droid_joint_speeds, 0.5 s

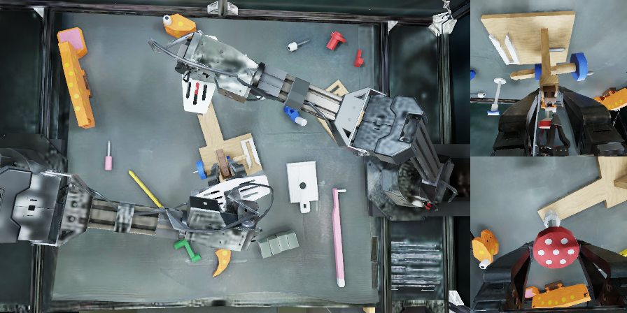R joints -22 42 -44 0 90 167, 201 48 125, 1 1 -100, -99 14 -1, 51. L joints -9 35 -23 27 90 60, 28 -8 114, 49 13 -86, -30 95 -2, 22. Camera 10 10 846, 5 -6 -100, 1 -100 6

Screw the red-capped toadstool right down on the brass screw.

[0.00, -0.01, 0.02, 0.00, -0.01, 0.00, 0.00, 0.00, 0.01, -0.02, 0.00, 0.01, 0.01, 1.00]
